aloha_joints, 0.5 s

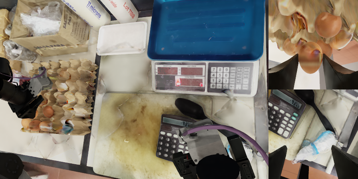R joints 10 59 55 -47 -8 -10, 253 -170 188, 60 24 -76, 37 -93 0, 81. L joints 27 130 123 -87 -9 69, 341 468 127, -13 11 -98, -68 -74 1, 44. Camera 290 -200 744, 19 38 -90, 8 -92 -37
[0.468, 2.272, 2.149, -1.520, -0.160, 1.202, 0.50, 0.168, 1.027, 0.957, -0.813, -0.139, -0.168, 0.93]

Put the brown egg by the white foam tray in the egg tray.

[0.467, 2.261, 2.081, -1.457, -0.165, 1.219, 0.36, 0.168, 1.027, 0.957, -0.813, -0.139, -0.168, 0.93]
